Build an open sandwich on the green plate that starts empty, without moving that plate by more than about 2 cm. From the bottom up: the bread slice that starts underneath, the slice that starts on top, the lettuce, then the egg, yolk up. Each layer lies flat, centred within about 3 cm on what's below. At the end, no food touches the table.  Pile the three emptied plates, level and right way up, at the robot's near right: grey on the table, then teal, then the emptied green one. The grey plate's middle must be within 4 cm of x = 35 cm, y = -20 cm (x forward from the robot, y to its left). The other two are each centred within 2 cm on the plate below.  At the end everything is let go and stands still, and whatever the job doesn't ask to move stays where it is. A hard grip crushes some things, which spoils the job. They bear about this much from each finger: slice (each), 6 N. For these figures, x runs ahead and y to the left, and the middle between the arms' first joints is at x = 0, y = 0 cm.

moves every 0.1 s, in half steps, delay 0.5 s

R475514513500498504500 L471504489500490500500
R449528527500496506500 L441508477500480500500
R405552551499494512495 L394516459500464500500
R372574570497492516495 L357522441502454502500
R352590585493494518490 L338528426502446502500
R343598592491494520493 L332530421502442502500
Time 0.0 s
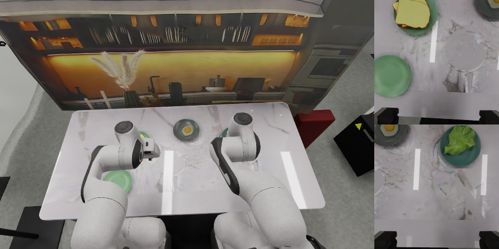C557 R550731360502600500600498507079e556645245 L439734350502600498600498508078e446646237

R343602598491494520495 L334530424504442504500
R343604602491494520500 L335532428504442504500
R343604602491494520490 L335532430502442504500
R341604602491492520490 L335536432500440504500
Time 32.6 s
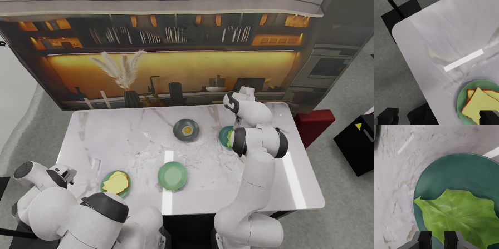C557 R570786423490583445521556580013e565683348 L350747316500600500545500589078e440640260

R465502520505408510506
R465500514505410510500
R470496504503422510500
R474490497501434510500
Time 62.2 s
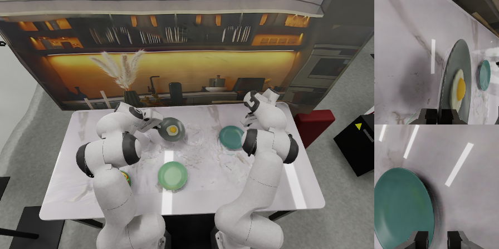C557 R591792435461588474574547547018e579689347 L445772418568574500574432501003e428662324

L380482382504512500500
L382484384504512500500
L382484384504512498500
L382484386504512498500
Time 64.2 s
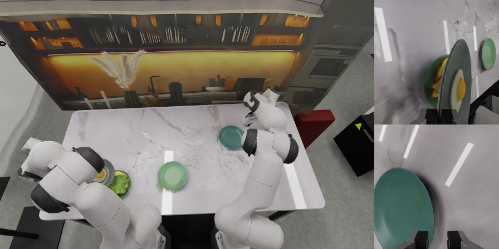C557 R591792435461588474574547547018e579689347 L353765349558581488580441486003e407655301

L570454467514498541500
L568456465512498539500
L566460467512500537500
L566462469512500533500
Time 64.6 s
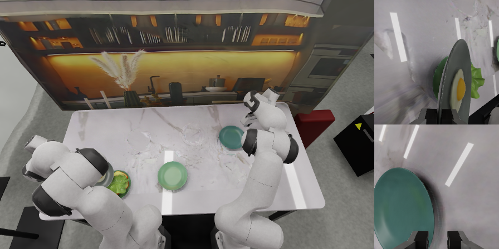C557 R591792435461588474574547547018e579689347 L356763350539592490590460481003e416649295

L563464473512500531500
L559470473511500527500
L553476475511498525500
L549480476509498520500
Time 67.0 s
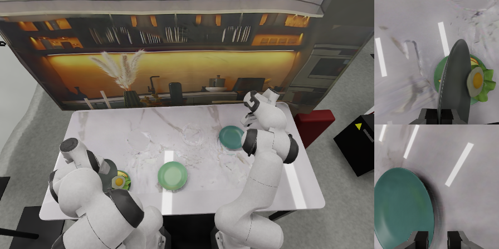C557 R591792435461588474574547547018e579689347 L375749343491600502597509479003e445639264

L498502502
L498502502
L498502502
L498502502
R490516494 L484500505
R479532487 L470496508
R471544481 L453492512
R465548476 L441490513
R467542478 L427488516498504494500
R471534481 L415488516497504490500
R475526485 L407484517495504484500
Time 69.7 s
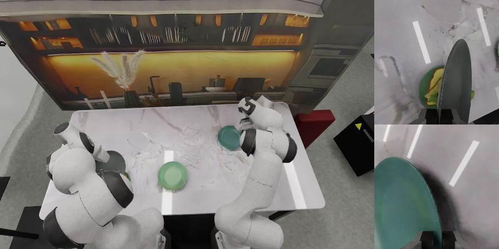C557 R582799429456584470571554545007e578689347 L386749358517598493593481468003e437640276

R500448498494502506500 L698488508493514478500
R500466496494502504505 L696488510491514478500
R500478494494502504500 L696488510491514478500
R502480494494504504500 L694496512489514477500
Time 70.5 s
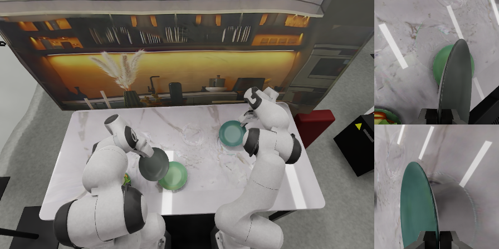C557 R582783430450580467567560545004e579684345 L447750364533593482581463455003e446639273

R500494504 L682564535487514479500
L678580537487512479500
R498504502 L674590537487512481500
R500504500 L672598539485512481500
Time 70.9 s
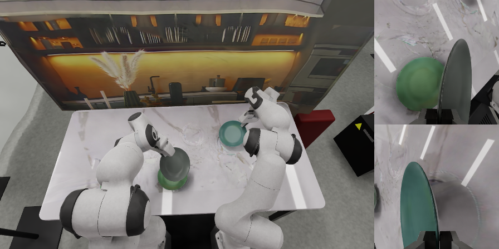C557 R582781429449579466566562543004e580684344 L471752365538589476575455451003e447640278

R500504500 L672602539485512481500
R500504500 L666598538485510481500
R500504500 L660594538487508481500
R500504500 L620590534491506488500
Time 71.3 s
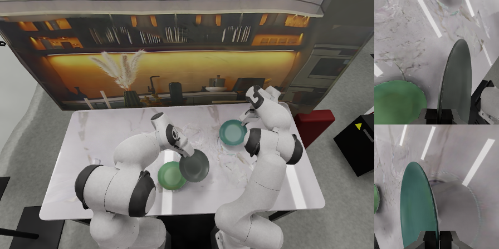C557 R582780429448578466566562542004e580684344 L497761368542585468568448448003e450644294

R500504500 L584586532494502492500
R500504500 L543584530500500498500
R500504500 L515580529506500504500
R500504500 L499576524511502511500
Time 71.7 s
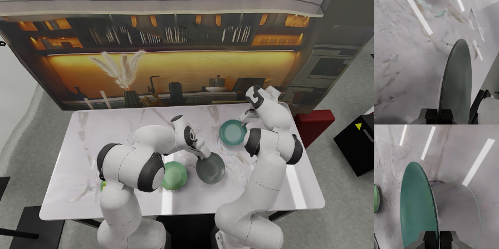C557 R582780429448578466566562542004e580684344 L519776370544580460560441447003e455653313

R500504500 L495572522517502517500
L497562516519502519500
L499558512519502521505
L502542506513502517500
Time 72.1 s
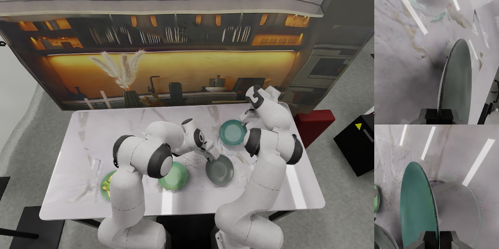C557 R582780429448578466566562542004e580684344 L528788374546579459559439448003e459662325

L500530502507502512505
L498520502504502506500
L496516502504502504500
L496514502
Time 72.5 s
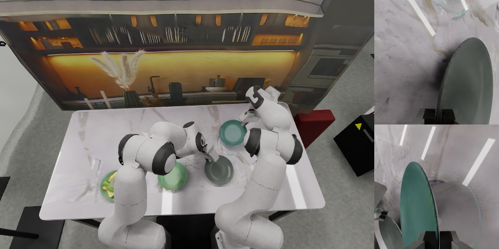C557 R582780429448578466566562542004e580684344 L527797376539586466564449443008e462667328

L496514502
L496514502
L496510502
L498506500
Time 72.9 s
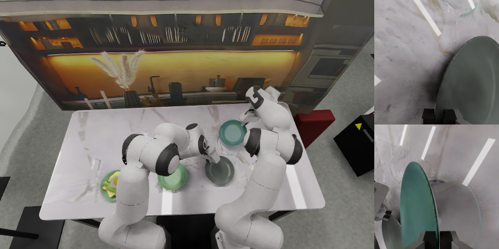C557 R582780429448578466566562542004e580684344 L528799376537587468565451442008e464667328

L498504500500502502505
hold
hold
hold
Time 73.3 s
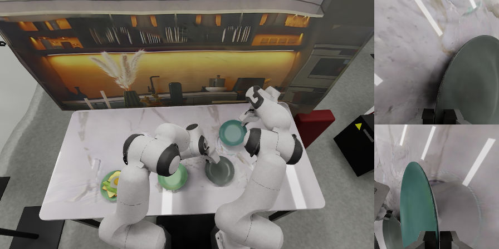C557 R582780429448578466566562542004e580684344 L528800376536588469565453441009e465668328

hold
L502498500498500500507
hold
L502496500498500500514
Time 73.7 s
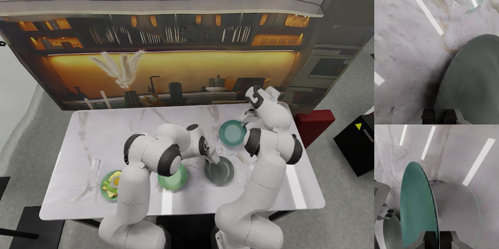C557 R582780429448578466566562542004e580684344 L527801377535589469565454440009e465668328

L502496500
L502492500498498498508
L504488500
L494466510
L481446519
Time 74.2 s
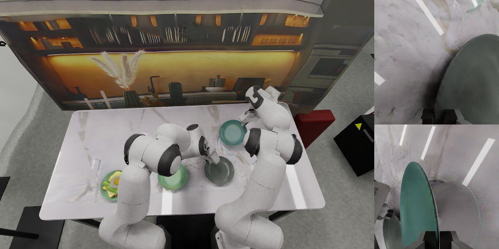C557 R582780429448578466566562542004e580684344 L527801377534589469565454440013e465668328

R487500471 L467414526
R473500441 L455386528
R449500389 L425398514
R430494346500500502500 L400420501
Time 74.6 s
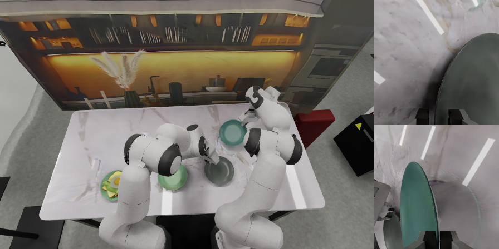C557 R582780429448578466566562542004e580684344 L527801377534589469565454440020e465668328

R417486312 L361456481
R410480291500500502500 L334482466
R407478281 L316496459
R407478277 L310498456
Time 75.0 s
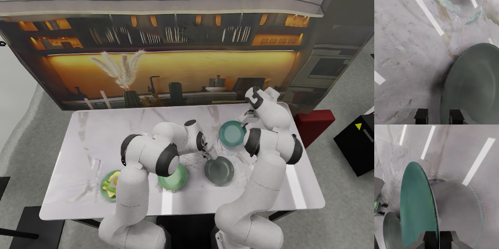C557 R579782424448578465566563541004e579679341 L521791383535588469566453441020e461664325

R414480289502500500500 L314494457500506498500
R422480304 L318490459500506496500
R445496351506500496500 L328488459502506496500
R465514392508500494500 L334488462502504496500
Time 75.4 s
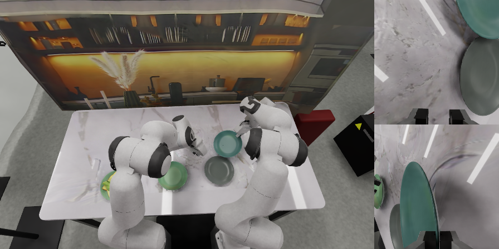C557 R568783401446576463565565540004e574665331 L498790382534589469567454442020e453659322

R485538435510500491500 L364486463502504496500
R500558464511500487500 L392486467502504494500
R505568480513500483500 L441482473502506494500
R505574488515498479500 L477482479500506494500
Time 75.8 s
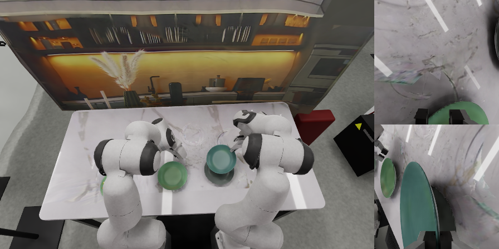C557 R558782378446575463564566540004e569654321 L469793379534589469567454442020e445656320

R503570488515498479500 L499480482500506496500
R501564488515496477500 L507480484502506496500
R497546484511496485500 L507480486502504496500
R495532482504496490505 L507480486502504496500
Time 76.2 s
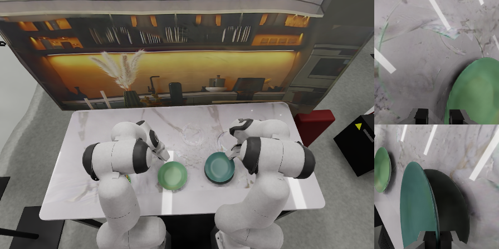C557 R558788374450580467568560542004e567652319 L453794377534589469568454442020e440656319

R497520480502496494500 L507480486
R497516482 L505484488
R497516480 L504490492
R497516480 L502498496
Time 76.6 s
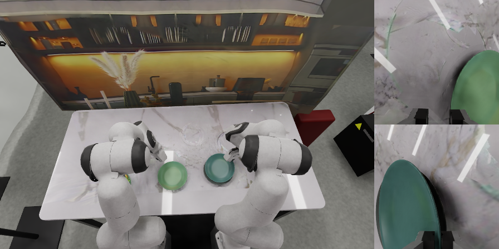C557 R559796376458587474574550546007e567654321 L452794377534589468567454442020e439655318

R497514482
R497510486 L500506502
R498506492 L500506504
R498502498500498500505 L500504506
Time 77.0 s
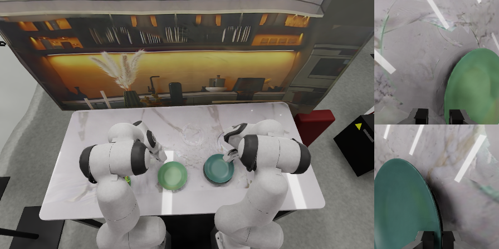C557 R559796375459588474574548546007e567654322 L452791375534589468565454440020e440654316

L500506506
L502506504
L502506504
L502506504
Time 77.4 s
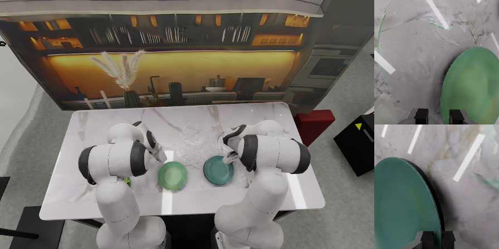C557 R559798373461588474574547547008e566654322 L452791374534588469565453440020e439653315

L500504504
L500504506
L500502506
L500502506
L500502504
hold
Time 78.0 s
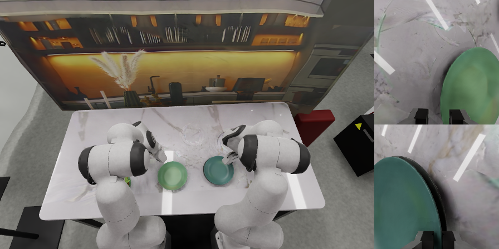C557 R558798373461588474574547548008e566654322 L453791374535588468565453441020e439653315

hold
hold
hold
R502498502500500500509 L505514488
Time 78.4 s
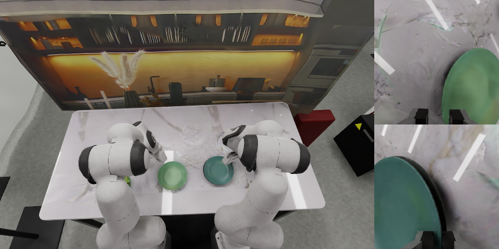C557 R558798373461588474574547548008e566654322 L453791375535588468565453441020e439654316

L511530477
R502498502500500500514 L518544467
R500498502500500500506 L520550459
R500496502500502500510 L520546463
R500494502 L518538469
R510476508500500500507 L517530475
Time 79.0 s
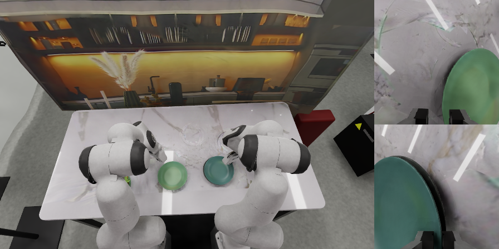C557 R559798373461588474574547548008e567654322 L453792375535588468565453441020e439654317

R521458515 L517526479
R531424520 L513518485502500502495
R537394518 L509510488502500502495
R554368507504504490522 L504504492502500502492
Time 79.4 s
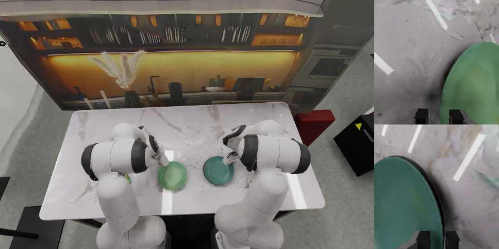C557 R559798373461588474574547548020e567654322 L456799370535588468565452441020e439656320

R566352493511504479522 L500504492
R575348476516504469537 L500504492
R574352458520504465523 L500504492
R559374449518504469526 L502486490496500496495
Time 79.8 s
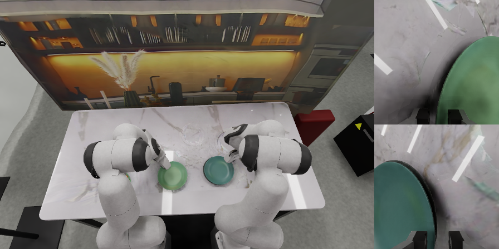C557 R564792377462589475574546549025e566652317 L458802368536588468565452441012e440658321

R545398446515504475511 L502468490491500490495
R520434455509504484508 L505446488485500483495
R504464462504502490500 L504428490479500479505
R494484470 L502408492483500481500
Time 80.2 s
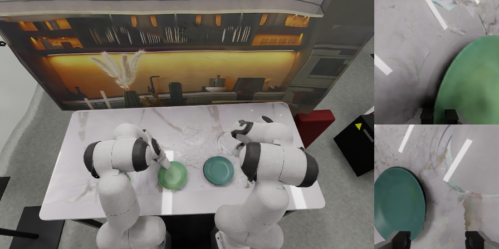C557 R575776380473595482579532552068e564646306 L458802368536588468565452441011e440657321

R491494476 L500394494489500485505
R491496480 L500396494494500492505
R491494482 L500398492
R493492486 L501426488496500500505
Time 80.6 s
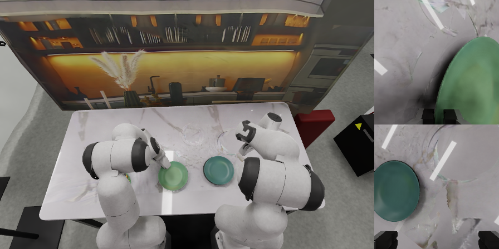C557 R582764376483598488582521554077e560641294 L459798367541584463562445444008e439656319

R493492490 L501450484
R494494494 L499470482494498502500
R496496498 L497482480494498502500
L497484482494498502500
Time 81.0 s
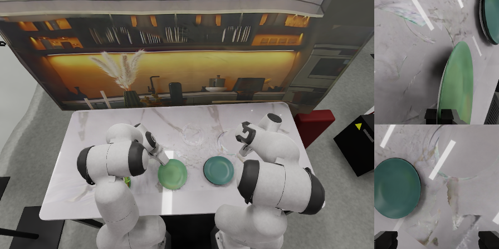C557 R582764375484598488582521554077e559641291 L459786368546579460558439445004e438652314

L497486486
R502504504 L497486490
R502504504 L496490494
R502504504 L496494498
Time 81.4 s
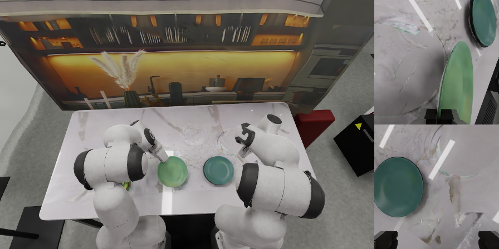C557 R581763373484598488582520553077e558640289 L460782368546579460557439446004e439650310

R502504504
R502504504
R502504504 L500504502
R502504504 L500504502
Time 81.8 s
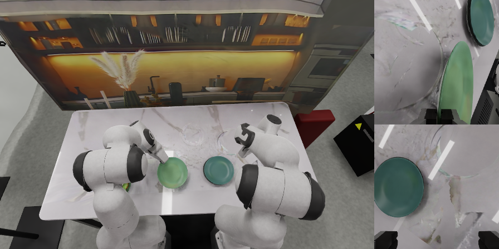C557 R581762373484598489583519553077e558640289 L459780366547579459558438447004e439649309

R502504504 L502504502
R502502504 L502504502
R500502504 L502504502
R500500504 L502504502
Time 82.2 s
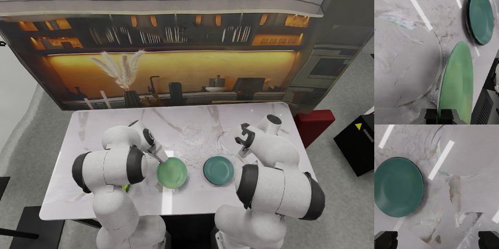C557 R581762373484598489583519553077e558640289 L459779366546579459558439447004e439649308

R502498504 L502504502
R502498504 L500504502
L500504502
L500504502
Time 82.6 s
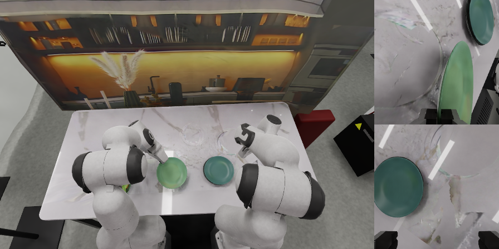C557 R581763373484598488583519553077e558640289 L459779366546579459558439447004e439649308

L500502504
L500502504
L500500504
L500500504
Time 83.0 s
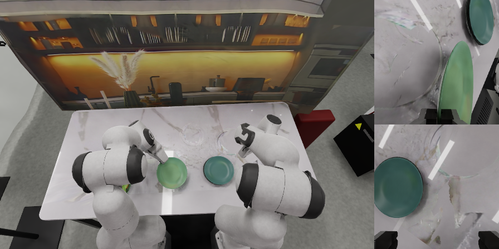C557 R581763373484598489583519553077e558640289 L459779366546579459558438447004e439649308

L530494507
L560490509
L611484514
L651478516498498498500
L679480519
L687486519
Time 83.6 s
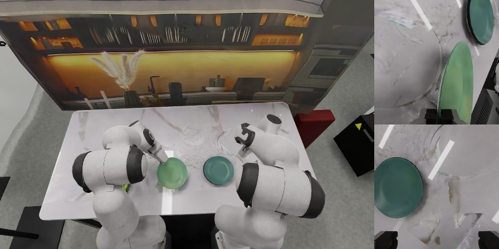C557 R581763374484598489583519553077e558640290 L460780366546579459558438447004e440649308

L687496521
L683504523500496498500
L681512525498496496500
L681518527498496496500
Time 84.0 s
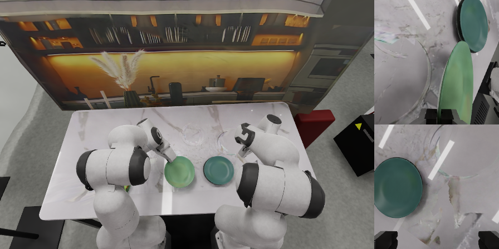C557 R581763374484598489583519553077e558640290 L477776367546578457557437447004e444649309

L663522528498494496500
L645524525498494496500
L599542523500494498500
L559560523502494500500
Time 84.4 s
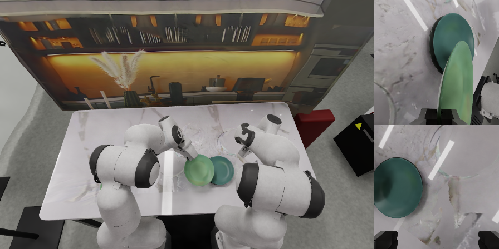C557 R581763374484598489583519553077e558640290 L505774369545578457557437446004e451651312

L521574523506494504500
L501582522510496508500
L491582520515498515500
L491578518519500519500
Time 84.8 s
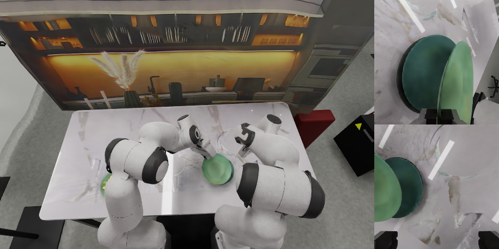C557 R581763374484598489583519553077e558640290 L527777371546577456556437447004e456657319

L493568514521500523500
L496560510521500523500
L498544504515500517505
L498530502511500513500
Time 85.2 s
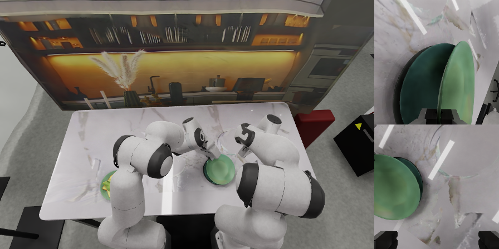C557 R581763373484598488582520553077e558640290 L529787374545580459559439446004e459662324

L496520502508500508500
L494516502506500506505
L494516502506500506500
L494516502506498506500
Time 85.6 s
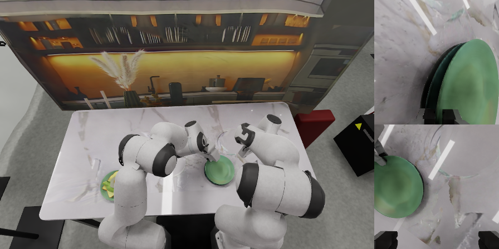C557 R581763373484598488582520553077e558640290 L529795376538586466563449442007e462665326

L494514500504498506500
L496510498
L496506498
L496504498
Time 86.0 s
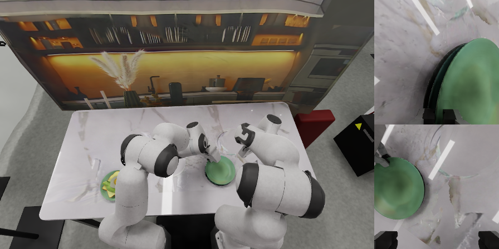C557 R581763373484598488582520553077e558640290 L529795376537587467564450441008e464665326

L496504496
L496504496
L496504496
L496504496
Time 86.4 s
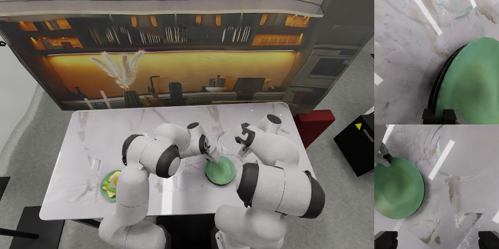C557 R581763373484598488582520553077e558640290 L528797376535588468565453441008e465666326

L496504496
L496504496
L496502496
L496502496
L496502496500500500508
L496502496
L496502496500500500514
L496500496500500500505
L498498496500500500509
L502492500
L491468512500502498507
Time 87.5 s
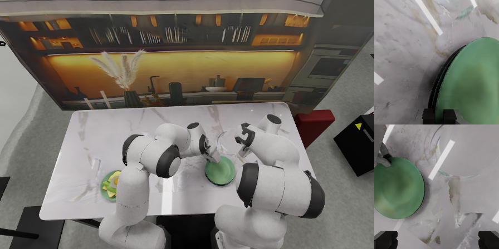C557 R581763373484598488582520553077e558640290 L528797376535588469566453441010e465666326

L481446521
L472408531502502500504
L466374534502502502506
L471356525511500515536
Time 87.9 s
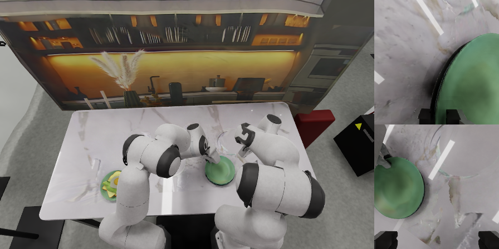C557 R581763373484598488582520553077e558640290 L528798375534589469566454441022e465666326

L477350515523500527533
L486370497526500533540
L491390482526500533520
L493426476517500523511
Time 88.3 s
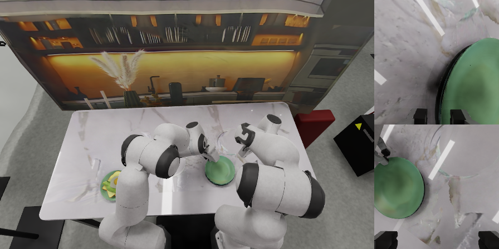C557 R581763373484598488582520553077e558640290 L525792379533590471566456440025e464663323

L489458479507500512500
L485480487502500506500
L480490493
L484492495
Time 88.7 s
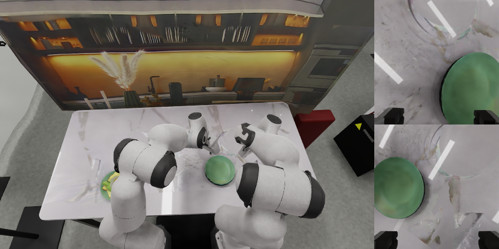C557 R581763373484598488582520553077e558640290 L523775384520597484571474435080e463655314

L490490496
L494488496
L496488494
L496490494
